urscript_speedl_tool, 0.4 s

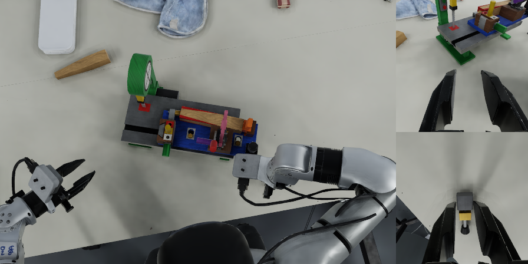R 162 908 130, 0 100 1, 21 -1 98, 18. L -229 816 138, 68 36 64, 69 -2 -72, 28. Camera 926, 0 97 26, 100 0 0

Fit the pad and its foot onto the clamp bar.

speedl(in_tool([0.007, 0.024, -0.060, -0.09, 0.06, 0.06]), a=5) # right
rq_move(255) # right
speedl(in_tool([0.000, 0.000, 0.000, 0.00, 0.00, 0.00]), a=5) # left
rq_move(165) # left
